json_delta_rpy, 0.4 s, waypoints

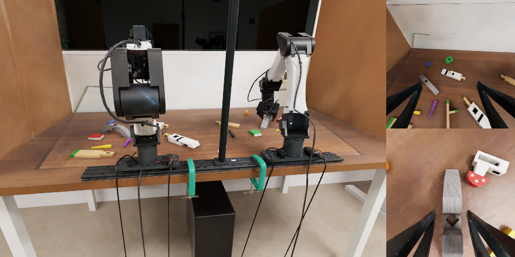R 411 -360 33, 41 -31 -86, -63 -78 -1, 56. L 255 271 278, 91 9 -41, 10 -100 0, 99. Camera -597 174 378, 93 -11 -36, -12 -99 0

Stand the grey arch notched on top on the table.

{"right": {"position": {"x": -2.1, "y": 0.0, "z": -1.1}, "rotation": {"roll": 0.0, "pitch": 0.5, "yaw": 0.0}}, "left": {"position": {"x": 0.0, "y": -0.2, "z": -0.2}}}
